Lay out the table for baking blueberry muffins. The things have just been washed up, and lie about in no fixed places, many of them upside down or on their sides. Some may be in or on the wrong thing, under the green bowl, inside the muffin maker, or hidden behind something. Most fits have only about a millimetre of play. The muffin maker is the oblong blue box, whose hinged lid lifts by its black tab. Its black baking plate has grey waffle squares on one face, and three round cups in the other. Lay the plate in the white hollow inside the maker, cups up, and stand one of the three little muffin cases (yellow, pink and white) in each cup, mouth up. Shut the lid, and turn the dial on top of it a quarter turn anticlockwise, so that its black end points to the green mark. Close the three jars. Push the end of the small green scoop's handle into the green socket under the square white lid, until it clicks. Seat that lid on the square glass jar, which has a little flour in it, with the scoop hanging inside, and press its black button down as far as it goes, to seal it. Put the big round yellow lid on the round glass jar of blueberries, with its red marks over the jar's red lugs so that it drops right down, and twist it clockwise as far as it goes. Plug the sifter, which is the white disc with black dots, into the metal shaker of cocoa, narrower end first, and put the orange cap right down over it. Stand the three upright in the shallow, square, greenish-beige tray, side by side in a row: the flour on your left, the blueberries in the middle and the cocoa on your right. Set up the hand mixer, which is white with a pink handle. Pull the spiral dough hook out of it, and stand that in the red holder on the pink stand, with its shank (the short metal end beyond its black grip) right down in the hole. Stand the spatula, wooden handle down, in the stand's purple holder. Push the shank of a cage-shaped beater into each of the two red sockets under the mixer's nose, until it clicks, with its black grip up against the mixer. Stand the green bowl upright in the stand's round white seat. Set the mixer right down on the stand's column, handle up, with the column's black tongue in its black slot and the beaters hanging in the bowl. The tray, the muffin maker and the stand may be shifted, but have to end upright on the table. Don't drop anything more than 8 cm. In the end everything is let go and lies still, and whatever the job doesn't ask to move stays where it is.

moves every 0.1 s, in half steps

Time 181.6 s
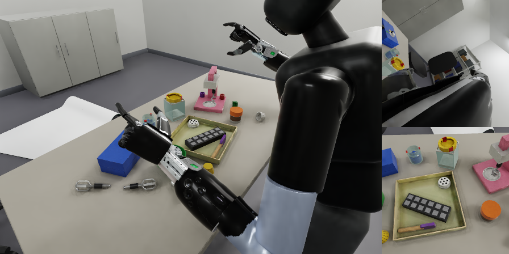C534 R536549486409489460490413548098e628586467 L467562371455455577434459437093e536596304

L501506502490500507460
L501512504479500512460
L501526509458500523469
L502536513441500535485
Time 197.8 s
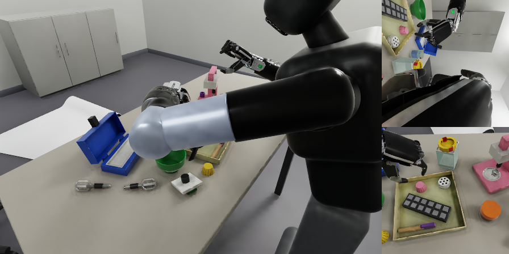C534 R530567464427516434493402484062e619590466 L494598417512598513522485596044e486555335

R470566411566462509500 L492414469544464458500
R470566411566462509500e456496507 L492416461546462455500
R470566411567464511500e459484515 L495414462549462455500
R474568413569464510500 L493416463549460455500
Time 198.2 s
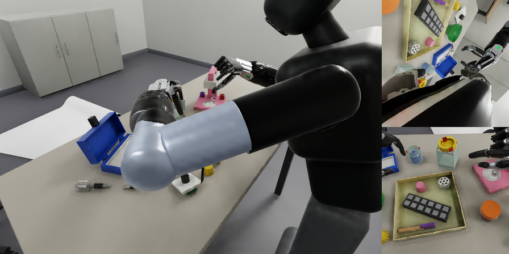C534 R524581445443547433511423437062e609590467 L492579410534578553484450585044e488552316

R472566409567462511500 L493416463548460453500
R471566408567462511500e441464520 L495422462546462455500
R472566407569462510500e433452523 L496424464546464457500
R474568413570464509500 L497448475531476471500
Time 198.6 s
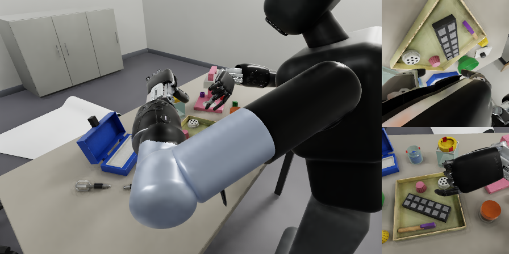C534 R518596426455574450537465414062e596584469 L491562403535542583446437555044e494551302

R473566411569462510500 L498468484519484482500e517512476
R475560424555470508500e419464490 L499486491509492491500e511512487
R476556439539478506500e426464487 L500498497
R481540467521488502500
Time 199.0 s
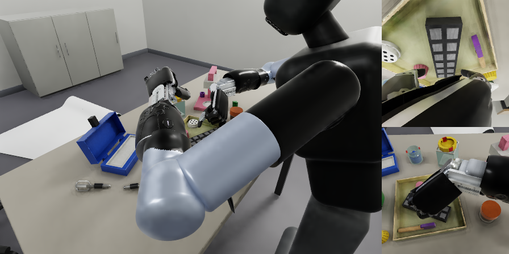C534 R513608412458586471554498416062e581578467 L491559402533535587439437548044e495553299

R488524484507496500500
R495510496
Re494484505
Re495484506
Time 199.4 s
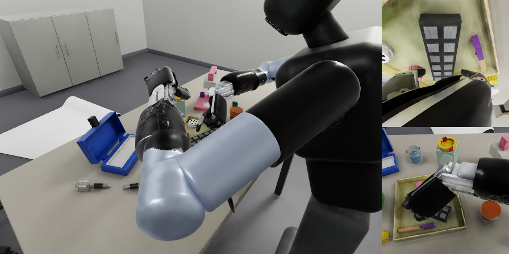C534 R512610410459586471555499417062e579577466 L491559402533535587439437549044e495553299

R498500504
hold
hold
hold
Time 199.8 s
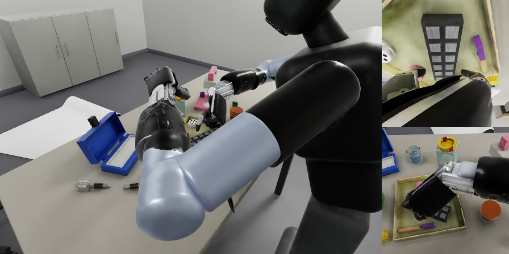C534 R511610410458587472555499417062e578577466 L491559402533535587439437549044e495553299

hold
R499504498
R495508496
R490514493
R487518489e480482497
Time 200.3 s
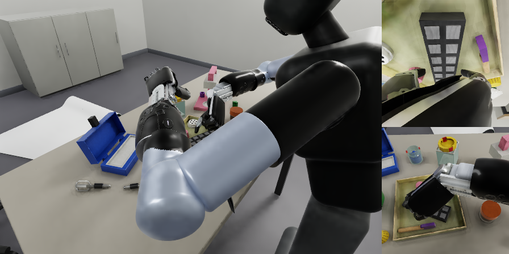C534 R510613409459586472555499416062e577577466 L491559402533535587439437549044e495553299

R491514491e480476500
R492510496
R496506498501500502460
R499502498501500502460
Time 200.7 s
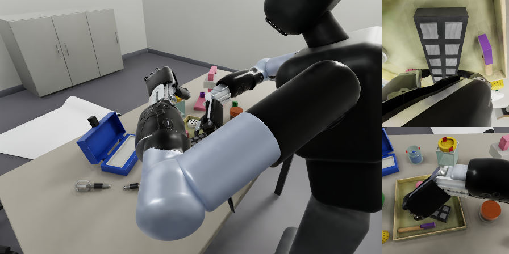C534 R509614409458586472555499416045e575574465 L491559402533535587439437549044e495553299

R500500500500500500460
R500500500500500500460
R500500500500500500460
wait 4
R500490500
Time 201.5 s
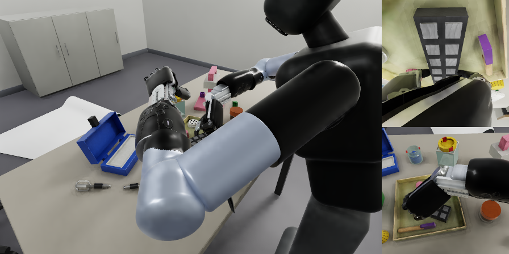C534 R509614409458587472555499416045e575574465 L491559402533535587439437549044e495553299

R500482500
R496462501491504494490
R494448502482508488490
R486444505464516477490e496480508
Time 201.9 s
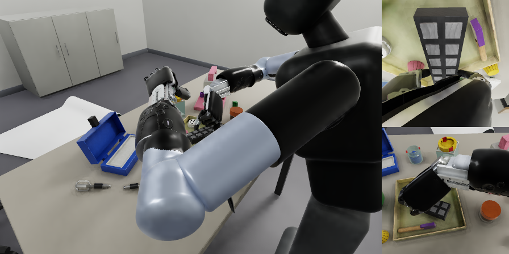C534 R508606408464586464550485415045e575573466 L491559402533535587439437549044e495553299

R480448507448524466490e495486504
R475452513442530460490
R476452508437532457490
R476454508436532455490
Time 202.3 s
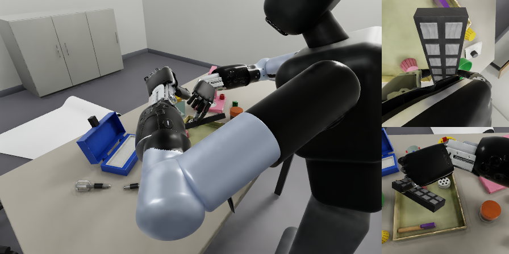C534 R504596410478572434520437425045e575575465 L491559402533535587439437549044e495553299

R476452508435530458490e499502498
R479454508435530458490e502498503
R478456511438530456490
R477456509436530455490
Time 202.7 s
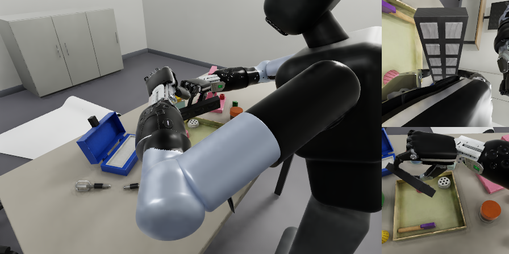C534 R499585412479539411480409465045e576577465 L491559402533535587439437549044e495553299

R477454506437530457490
R480452507437530457490 L501502502500500500528
R481452504435528458490 L502502503500500500528
R482454503438528458490 L505506511500500500515
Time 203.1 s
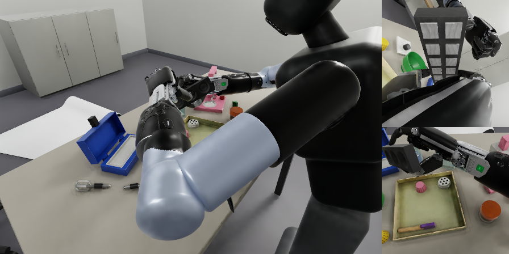C534 R494575414464504407447417517045e579582463 L492559403533535587439437549068e495553300

R484456502441526459490 L507508520
R490468503457518472490 L504508516
R493478500471512484490 L504506512
R497488500485506493490 L502504506
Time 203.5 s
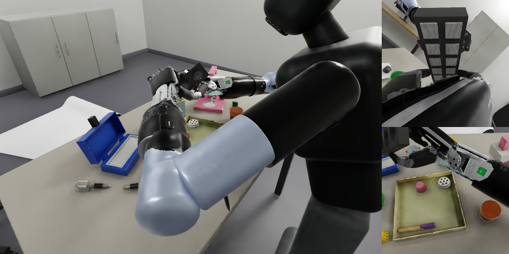C534 R492570414451487414437437545045e581587461 L493560406534535587439437549069e494556303

R500494497
hold
hold
L500504503
L500504507
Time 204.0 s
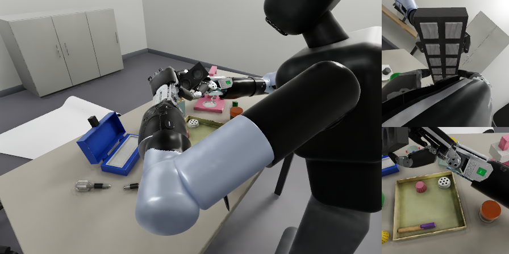C534 R492570414451486414437437546045e581587461 L493561406533535587439437549069e494556303

L505508514502498499500
L508512519
L508512521503498500500
L508510521
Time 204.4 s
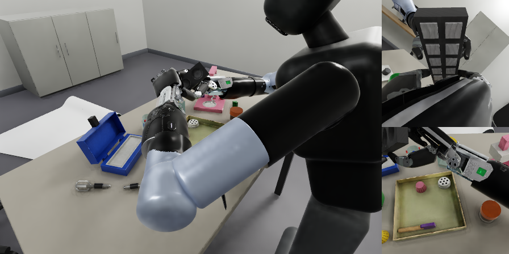C534 R492569414451486414437437546045e581587461 L494563410532534588439436547069e494559306

L506508515502500499500
L504506509
L501502504502498499460
L498500501502498499460
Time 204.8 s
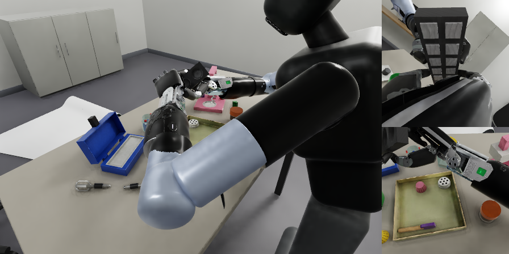C534 R492569414451486414437437546045e581587461 L495564412532534589438437546048e493561308

L500500500500500500460
L500500500500500500460
L500500500500500500460
L500500500500500500460
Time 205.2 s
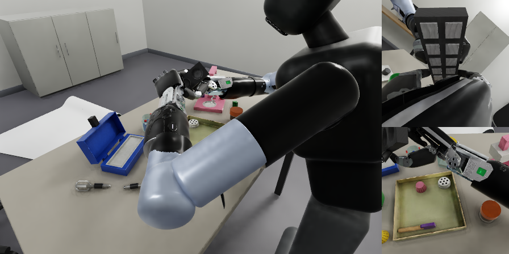C534 R492569414451486414437437546045e581587461 L495564412532533589438437546045e493561308

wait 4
R501500502500500500524
R500500500500500500524
R500500500500500500520
R500502500500500500506
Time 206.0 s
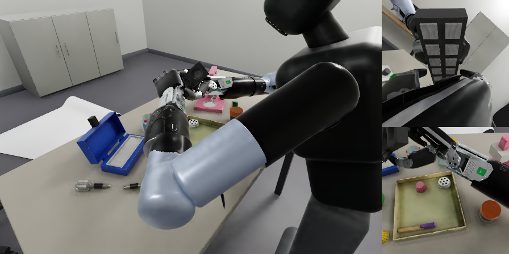C534 R492569414451485414437437546058e581587461 L495564412532533589438437546045e493561308

hold
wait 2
R503502508
R509504516
R518506532 L487512495493496497490
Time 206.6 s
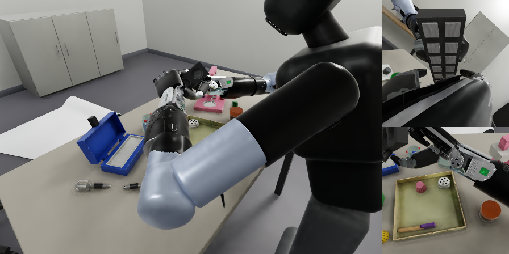C534 R493570416451485414437437546059e583587462 L495564412532534589438437547045e493561308

R524506540 L473522490485490496490
R527508547 L445546478465478493490
R528508549 L423562469451472491490
R526518526511498492500 L413570464446468490490
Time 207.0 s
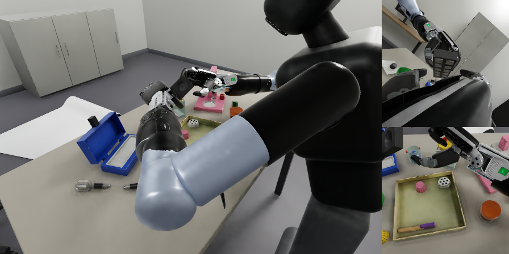C534 R498572425451487414436437545059e589586466 L482575407520557580426455551045e493557306

R526528501521494485500 L408572465446466490490
R526548457536488472491 L408572465445464488490
R522562425548486461491 L408570465445464488490
R524564406554482459500 L408570468446466490490
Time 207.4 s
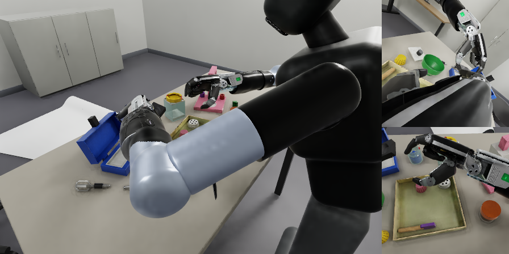C534 R503583415459523412419445522056e589581469 L463591399509584553411483542045e490554310

R523566402557482456500 L408572468446466490490
R522566398556480458500 L425566475454472491490
R522564398556480458500 L440558482465478493490
R522566400556482458500 L466540490480488497490
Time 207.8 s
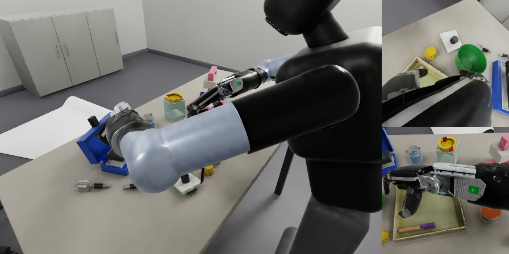C534 R508598394486568428404472493056e575575465 L448605393507596527404499528045e487555320

R520566402554482459500 L488524497493496500490
R516562417543486467500 L497512500
R513554432531488475500 L498504501
R508538460518494487500
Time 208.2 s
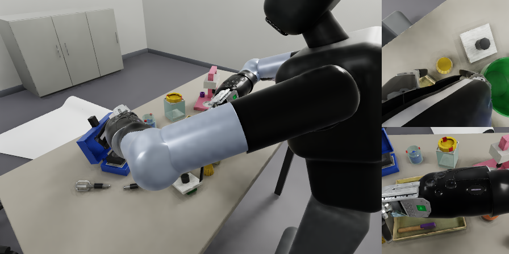C534 R511610378509586449402498480055e560571453 L447607393507597525404500526045e487555321

R503522480508498497500
R502512496
R502504499
hold
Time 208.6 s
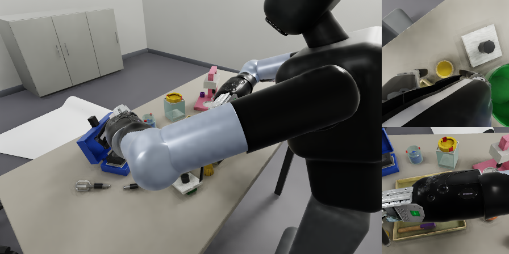C534 R511612377510587451402500479055e559571450 L447607393507597525404500526045e487556322

hold
L500504500
L500506500499498498490
L500508500
L500508500
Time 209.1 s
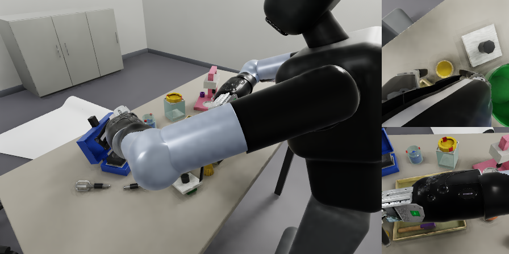C534 R511612377510587451402500479055e559571450 L447608393507597525403500526045e487556322

L500506500
L500508500
L500506500
L502508499
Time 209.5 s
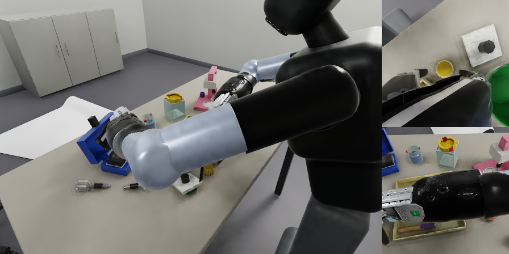C534 R511612377510587451402500479055e559571450 L447609394507597525403500526045e487557323

L500510497
L500500500
L500500500
hold
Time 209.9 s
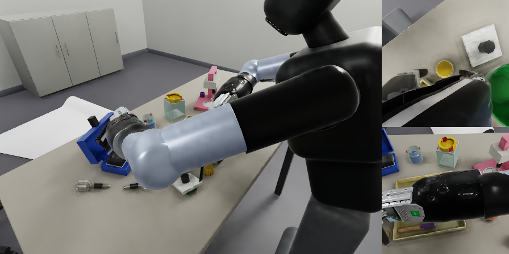C534 R511612377510587451402500479055e559571450 L447609394507597525403500526045e487557323

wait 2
L500502500
L500504500
L502506499
L502510499
L502510499
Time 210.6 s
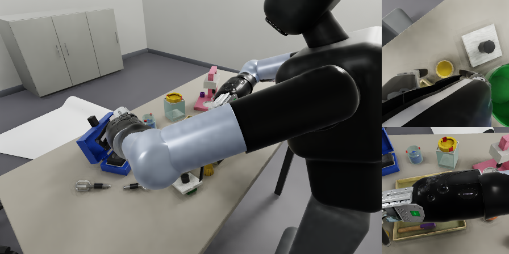C534 R511612377510587451402500479055e559571450 L447609394506597525403500526045e487557323

L500500500
hold
hold
hold
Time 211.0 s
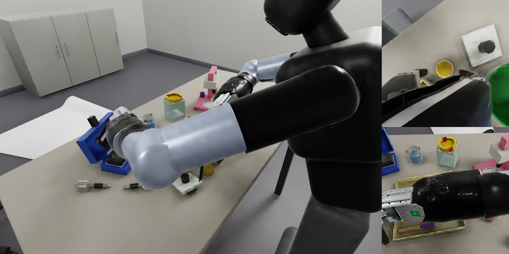C534 R511612377510587451402500479055e559571450 L447609394507597525403500526045e487557323

L500500500
L500498500
hold
L500496500
L500496500
L500496500
hold
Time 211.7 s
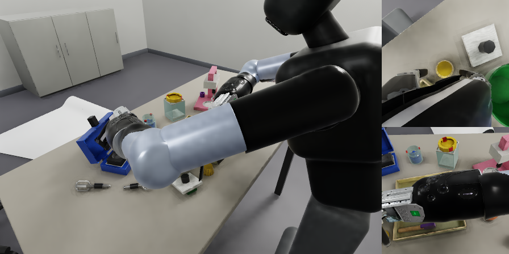C534 R511612377510587451402500479055e559571450 L447609394507597524403500526045e487557323

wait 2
L500500500502500503490
L502502499502502506490
L502506496
L500508497501502504490
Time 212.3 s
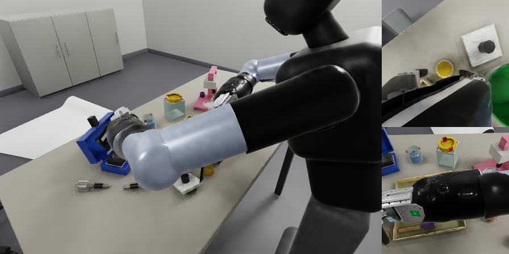C534 R511612377510587451402500479055e559571450 L447609394505597525404498526045e487557322

L502506499
L502506499
L502508499
L502510499
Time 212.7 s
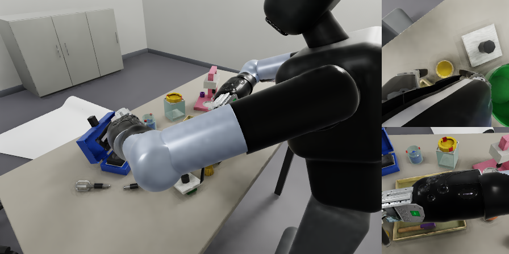C534 R511612377510587451402500479055e559571450 L447609394504597526404497527045e487557322

L502510499
L500500500
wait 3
L500502500500500500523
L500500500500500500523
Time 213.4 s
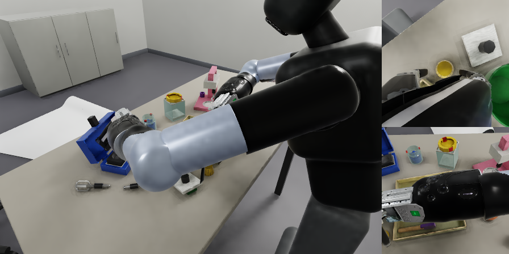C534 R511612377510587451402500479055e559571450 L447609394504597526404497527051e487557322

L500500500500500500517
L500500500500500500505
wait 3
R500504497
R501508494
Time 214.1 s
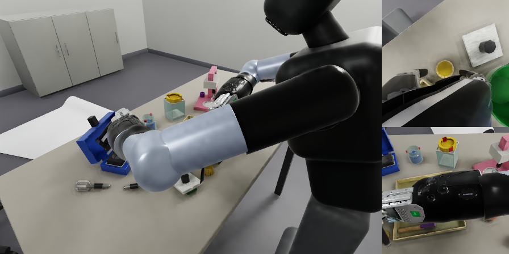C534 R511612377510587451402500479055e559572450 L447609394504597526404497527058e487557322

R501516492
R500522490
R501518492
R500512493
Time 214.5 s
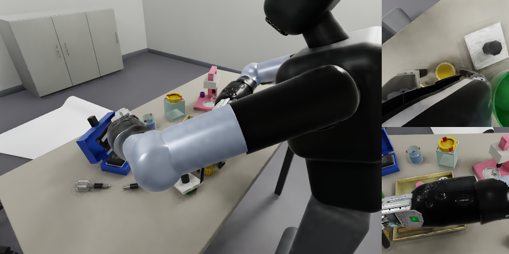C534 R512616375510587451402500479055e559574449 L447609394504597526404497527058e487557322

R499506496498500501460
R500502497498500501460
R499500498500500500473
R499498498500500500473
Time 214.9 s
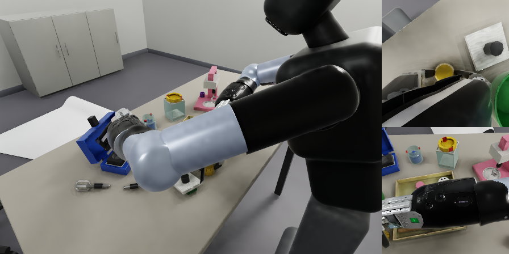C534 R512616375510587451402500479032e559574448 L447609394504597526404497527058e487557322

R499498498500500500473
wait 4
R500492500 L499492498
R500484500 L499482496
R501464509496498508490 L501462492
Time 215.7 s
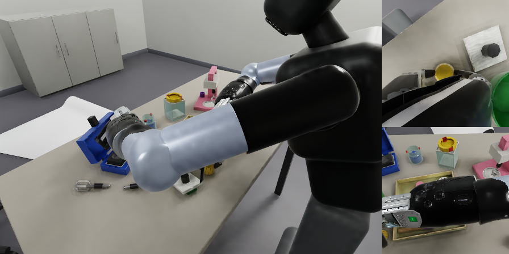C534 R512614375510586451402499479032e560573450 L447607393504597525404497527058e487556321

R501448519492496513490 L502448489504502499500
R503430542482494533490 L525442497521510492506
R506420563472492547490 L550444504534516485506
R510418579467490553490 L580450509551524478500
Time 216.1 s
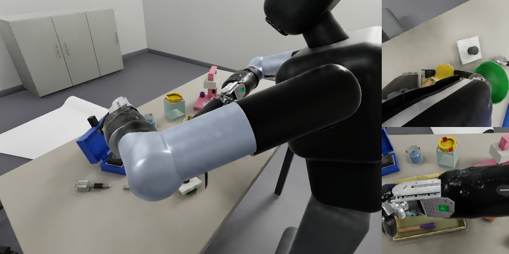C534 R512601382494580440406476476032e566571460 L452596393511592538406498533061e488552314

R511416583464488560490 L600452516567532474500
R511418588463490561490 L608456516569534470500
R511416588463490561490 L609456518569534470500
R511420583465490557490 L608456521569534470500
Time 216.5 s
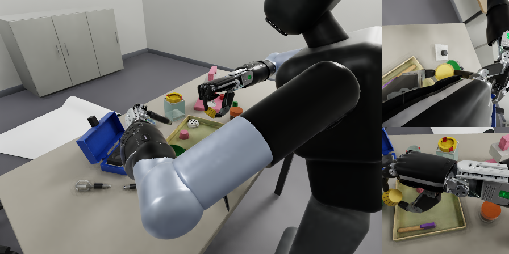C534 R515580402469546417435426483032e587571473 L478584398546551573418492557061e495559304

R508424580468492555490 L608456521571534469500
R504446561476496539490 L608454521571532469500
R504468539485496523490 L607454522568532468500
R503486518494498512490 L592462525554526476500
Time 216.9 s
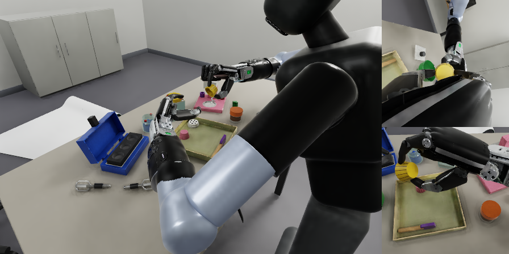C534 R516570412464524410456410494032e595571476 L500574403570500572430477568061e500572306

R500498507 L579470527540520481500
L550482521522510489500
L527490517508502497500
L511496509
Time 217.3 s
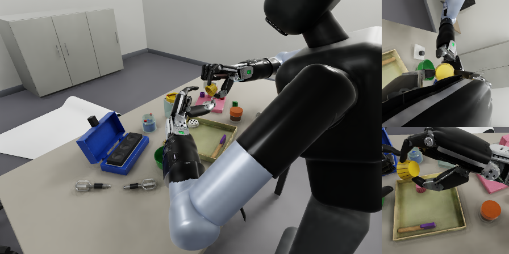C534 R516569413463524410457410494032e595571476 L509571407574486566433471569061e502578310

L504498502
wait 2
L502498503
L506498505
L513496511
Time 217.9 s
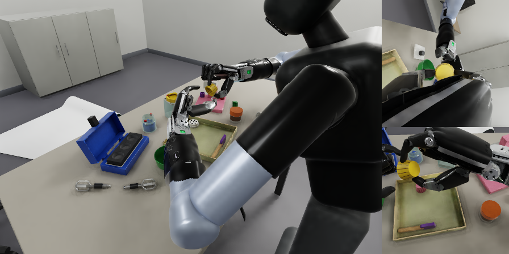C534 R516569413463524410457410494032e595571476 L510571407574486566433471568061e502578311

L516496516
L518496519500502500500
L520496518
L514496512
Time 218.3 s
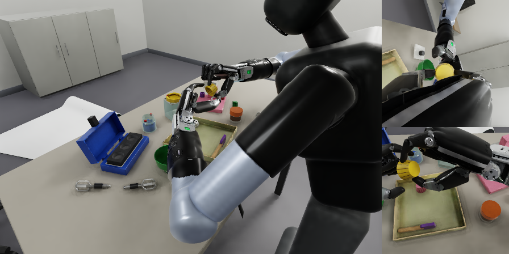C534 R516569413463524410457410494032e595571476 L514570411574486566433472569061e502580314

L509498509
L504498505502500499460
L501498502502500499460
L500500500500500500460
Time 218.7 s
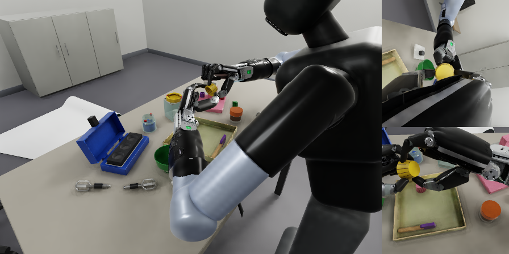C534 R516569413463524410457410494032e595571476 L514570412574486565434471569033e502580315

L500500500500500500471
L500500500500500500471
L500500500500500500471
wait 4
R500500500500500500524
R500500500500500500524
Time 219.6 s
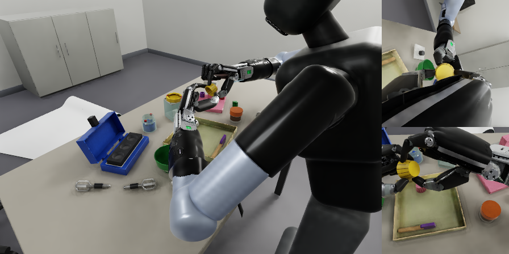C534 R516569413463524410457410494037e595571476 L514570412574486565434471569033e502580315

R500500500500500500517
R500500500500500500505
hold
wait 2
R503498508 L487506499495502511490
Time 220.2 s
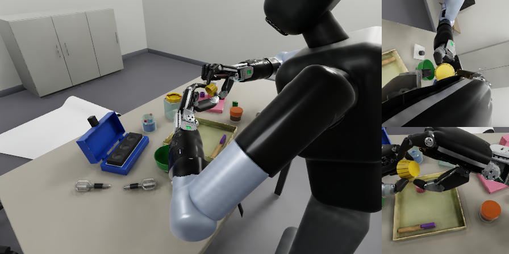C534 R516569413463524410457410494044e596571476 L514570412575487565434471569033e501579315

R505496514 L474512499490502520490
R511492529 L448524496480504541490
R518488542 L427534494470506558490
R505474538513502493500 L414536493466506566490
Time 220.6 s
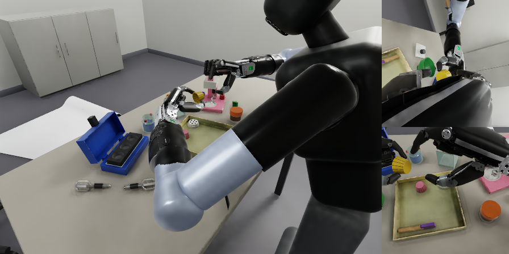C534 R518567419463526411456411493044e599568478 L502576410575523561448464577033e495571315

R493462527526502489500 L413536491466508566490
R465450510546502482508 L411536493466508566490
R440450496560502474508 L411538493465506567490
R426470482566500472505 L411538493465508567490
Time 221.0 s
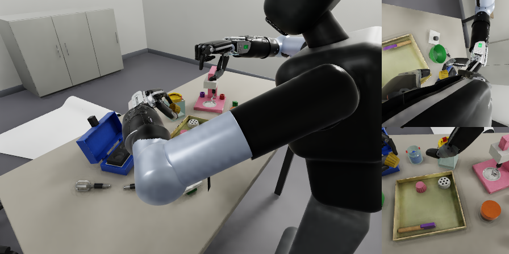C534 R510559421469562427442428463049e590555478 L483585408554571545472465589033e489560320

R417496481569502473500 L411536493465508567490
R431534483571502471500 L412536494465506567490
R448560486569502470500 L414536493465508567490
R463578490565504471500 L417538494466508566490
